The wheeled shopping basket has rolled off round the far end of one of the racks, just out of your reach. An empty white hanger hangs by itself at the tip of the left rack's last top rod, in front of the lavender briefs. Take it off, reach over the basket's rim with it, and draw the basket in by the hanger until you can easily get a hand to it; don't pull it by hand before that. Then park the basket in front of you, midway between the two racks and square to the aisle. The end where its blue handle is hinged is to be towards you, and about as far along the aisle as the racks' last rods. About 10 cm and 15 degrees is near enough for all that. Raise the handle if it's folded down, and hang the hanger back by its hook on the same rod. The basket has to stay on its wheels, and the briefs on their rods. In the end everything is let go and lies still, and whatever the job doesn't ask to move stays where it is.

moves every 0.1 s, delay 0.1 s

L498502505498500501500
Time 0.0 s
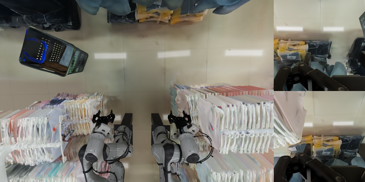C599 R561730183498588547400498499087e545684034 L431727183499587550400502495087e445685032

L496503510496500501500
L490506522491499503491
L486507530488499504491
L491504522491499503494
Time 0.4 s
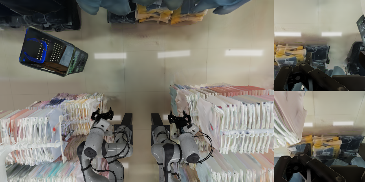C599 R561730183498588547400498499087e545684034 L428729188497591542400499494082e445678040

L492502520492499503496
L488503519490498504500
L486506526488498505500
L487506532487498505500
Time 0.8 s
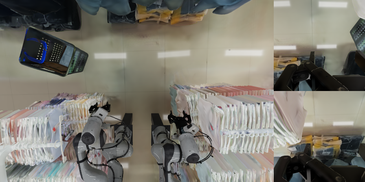C599 R561730183498588547400498499087e545684034 L423731197492595529400493493074e445666058

L486503528487497506500
L487499521489497505500
L488500524488497506492
L485500524486496507492
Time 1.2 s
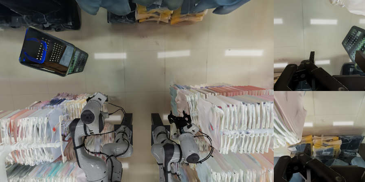C599 R561730183498588547400498499087e545684034 L417733208484598511402485491073e445658082

L488499519490497505494
L490498521490497505495
L486495517488496508495
L482492524484494511500
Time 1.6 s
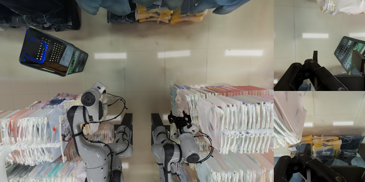C599 R561730183498588547400498499087e545684034 L411733215476597493404475490063e445658102

L485494527484494511500
L485489519486494510500
L485482513487493511500
L487481510487493512500
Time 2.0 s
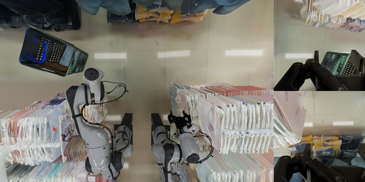C599 R561730183498588547400498499087e545684034 L404730224463588469410458489061e445665127

L489483511487493513500
L489480507488492513500
L489476503489492513500
L490473499490493513500
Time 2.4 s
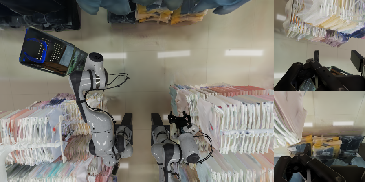C599 R561730183498588547400498499087e545684034 L399722226453572449421440489061e447676145

L492473497490493514500
L492471493491493515500
L493470492492493515500
L494467488493493515500
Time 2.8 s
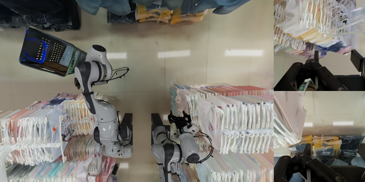C599 R561730183498588547400498499087e545684034 L395710224446553435437423491061e449688157

L494466485493492515500
L495465482494493516500
L495464480494493516500
L497462477494494516500
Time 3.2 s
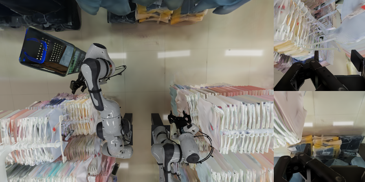C599 R561730183498588547400498499087e545684034 L393696217444532424457410493061e451693161

L497461474495494517500
L498461472496494517500
L499460470496494517500
L499458469496494517500
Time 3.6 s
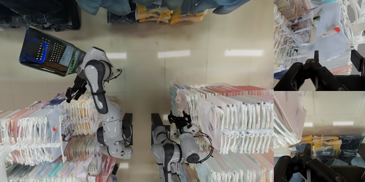C599 R561730183498588547400498499087e545684034 L392679206446513417482402496061e454686156

L500459468496495517500
L501476481498497509500
L500494495
L500503503
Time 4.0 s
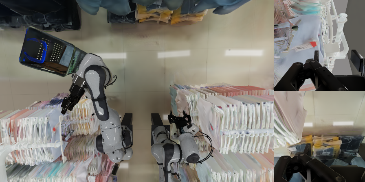C599 R561730183498588547400498499087e545684034 L392665195450501413499400500061e455679149

L500503502
hold
hold
hold
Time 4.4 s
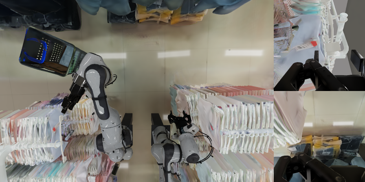C599 R561730183498588547400498499087e545684034 L392666196450500413500400500061e455679149

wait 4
L498499498
L496499495500501501500
L491498489
L487497483500501502500
L486497482
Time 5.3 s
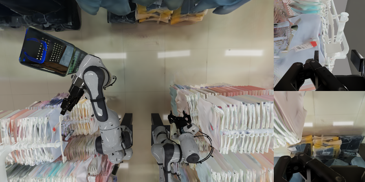C599 R561730183498588547400498499087e545684034 L390666193450500413501400500061e454677146

L489498485
L493499489
L496499494
L496499494
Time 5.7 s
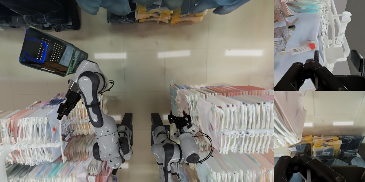C599 R561730183498588547400498499087e545684034 L386665187450499414501400500061e453672140

L496499494499501501500
L496499493
L496499493
L496498494
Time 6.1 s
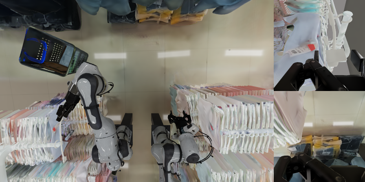C599 R561730183498588547400498499087e545684034 L384665185449498414502400501061e452670137

L496499495
L498499497500500500460
L499499498500500500460
L499499499500500500460
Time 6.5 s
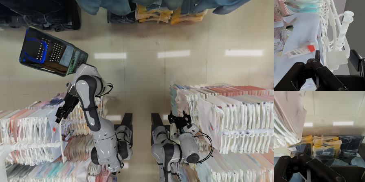C599 R561730183498588547400498499087e545684034 L383665183449498414502400501052e452669135

L499499498500501500460
L499499498500501500463
L500499499500500500466
L500500499500500500466
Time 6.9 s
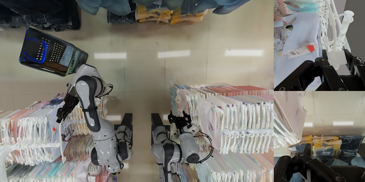C599 R561730183498588547400498499087e545684034 L383665183449499414502400501034e452669135

L500500500500500500466
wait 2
L500499500
L500498500
L502496500
L504494500
L509494501
L514495501
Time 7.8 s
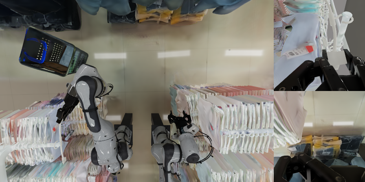C599 R561730183498588547400498499087e545684034 L384664183449499414502400500034e452669135

L520498503
L523499504
L524503510502502496490
L523506515504504493490
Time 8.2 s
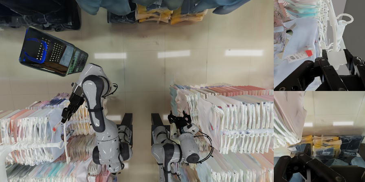C599 R561730183498588547400498499087e545684034 L392663184448499415501400500034e454669135

L522508521506507490490
L521511525506508489490
L514509518504505492490
L513509518504505492490
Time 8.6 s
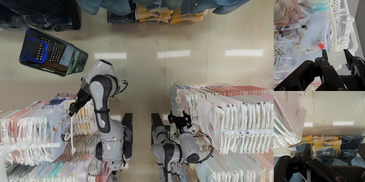C599 R561730183498588547400498499087e545684034 L401667193440514421487401492034e457671138

L513512523505508489490
L514509521505507491490
L514509520505506492490
L512515525505507490490
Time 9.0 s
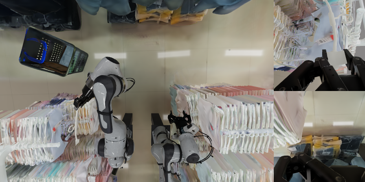C599 R561730183498588547400498499087e545684034 L406671201436527429473404488034e459674142

L511512521505506491490
L511511520505506492490
L511516525506509490490
L510513521505507492490
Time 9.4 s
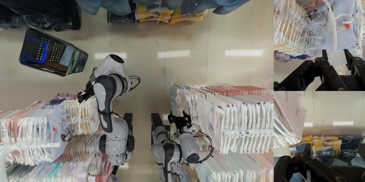C599 R561730183498588547400498499087e545684034 L411677211433542439459410484034e460677145

L509513519504507492490
L508519526505509490490
L507516522506507492490
L506515520505506493490
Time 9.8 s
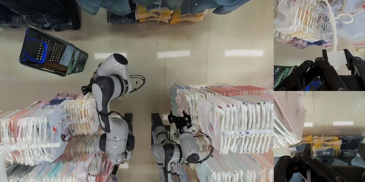C599 R561730183498588547400498499087e545684034 L415684221433555451446418483034e460678146

L506520526505509492490
L505518523505508493490
L502519520505508493490
L502522523506509492490
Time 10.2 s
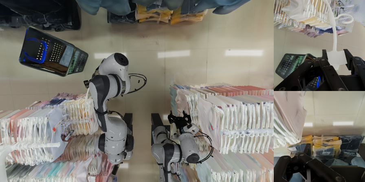C599 R561730183498588547400498499087e545684034 L417691231434565463436425483034e459677146

L500522523506509493490
L497524522505508494490
L497525523506509494490
L496526523506509494490
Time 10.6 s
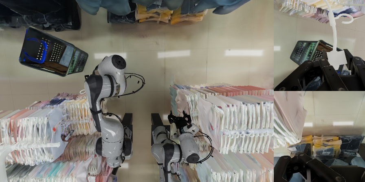C599 R561730183498588547400498499087e545684034 L416700241437574477427433486034e456673141

L493526521506509495490
L491527521505509496490
L490528521505509496490
L494518513503505497490
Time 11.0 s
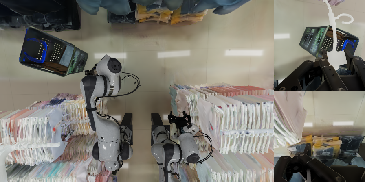C599 R561730183498588547400498499087e545684034 L413712250440580492421440491034e453670137

L492517511503505498490
L490520515504507498490
L485529519505508498490
L489520511503505498490
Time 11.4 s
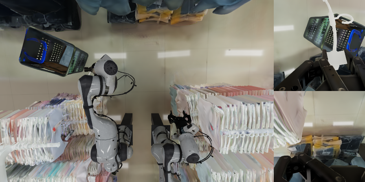C599 R561730183498588547400498499087e545684034 L409721257443582502418443495034e451669136

L491516510503504499490
L488518512504505500490
L480528516505507500490
L485520510503505500490
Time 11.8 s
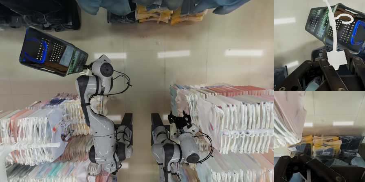C599 R561730183498588547400498499087e545684034 L403729262444582510417444498034e449669135

L487515509503504500490
L485517512503505501490
L478528515504506501490
L483521510503504501490
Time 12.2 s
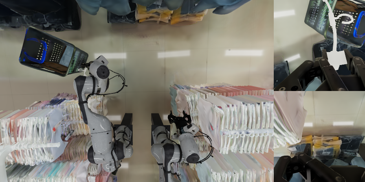C599 R561730183498588547400498499087e545684034 L396738266445582518417444501034e446669136

L486515508503503502490
L484516509503504503490
L476526512504505502490
L482520509503503501490
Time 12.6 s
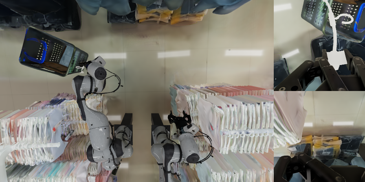C599 R561730183498588547400498499087e545684034 L389746270444579525419442503034e444671138

L484515507502502502490
L483515508503503503490
L475526511504504503490
L481520507503503502490
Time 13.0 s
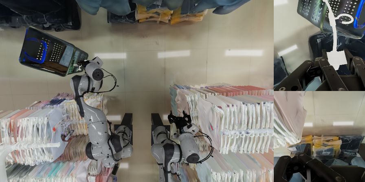C599 R561730183498588547400498499087e545684034 L381755273443577530420440503034e442674142

L484514507502502503490
L483514507503503504490
L474525509504503504490
L481520507503503502490
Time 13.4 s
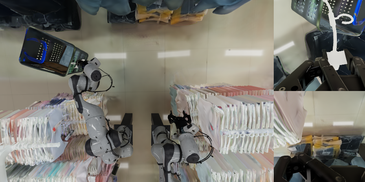C599 R561730183498588547400498499087e545684034 L372763275441573535423436504034e440677146

L483513507502502503490
L480512507502502504490
L472524508503502505490
L481519507503502503490
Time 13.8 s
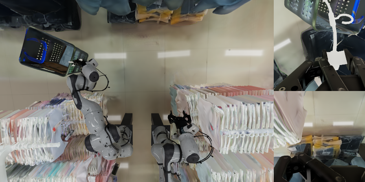C599 R561730183498588547400498499087e545684034 L363771277439569539426433504034e437682151

L483513506503502503490
L480512506503502505490
L471523506503502505490
L482519507502502503490
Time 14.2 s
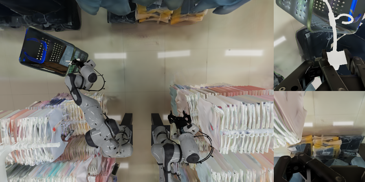C599 R561730183498588547400498499087e545684034 L354778279437565543429429503034e435689157

L483512507502502504490
L478511505503502505490
L473521505504502505490
L482518506502502503490
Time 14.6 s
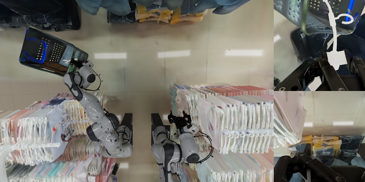C599 R561730183498588547400498499087e545684034 L345786280435560546433426502034e434698163

L487508506502501504490
L487504504502500504490
L486510503502501503490
L490510504501502502490
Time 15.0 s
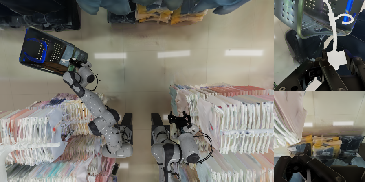C599 R561730183498588547400498499087e545684034 L338791281433556548437423501034e433707167

L491504503
L493502502501501502490
L494504502
L496504503
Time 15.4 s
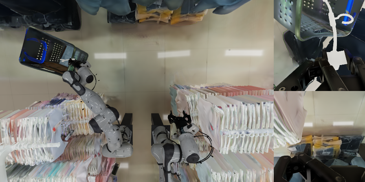C599 R561730183498588547400498499087e545684034 L335794282432554550438422501034e432712169

L496502503501500502490
L494502502
L497503502
hold
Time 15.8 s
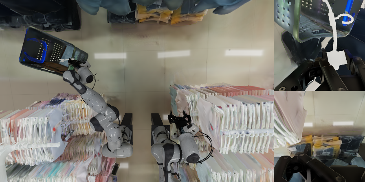C599 R561730183498588547400498499087e545684034 L333796282431553550439421500034e431716170

L499497501
hold
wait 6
L500505500
L500510500500501501490
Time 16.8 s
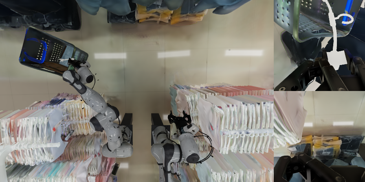C599 R561730183498588547400498499087e545684034 L333796282431552550439420500034e431717170

L500521500
L501528502500501500490
L501531502
L499530501
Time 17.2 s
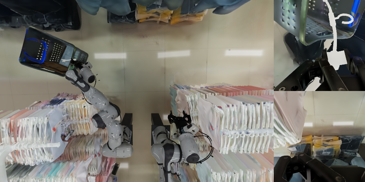C599 R561730183498588547400498499087e545684034 L333805282432553551440420501034e433724172

L501525500
L506521499
L511510498
L513504495
